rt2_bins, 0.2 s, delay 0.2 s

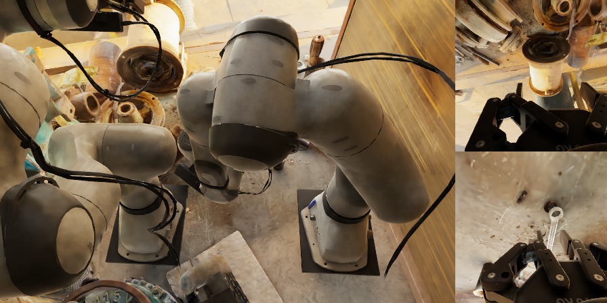R 185 82 66, 25 -14 -96, 58 81 4, 32. L 350 313 541, 48 0 -88, 1 100 1, 88. Camera -318 0 1049, 50 5 -86, 5 -100 -3

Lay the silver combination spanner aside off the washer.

0 130 130 126 126 128 127 162 128 128 128 128 128 128 0
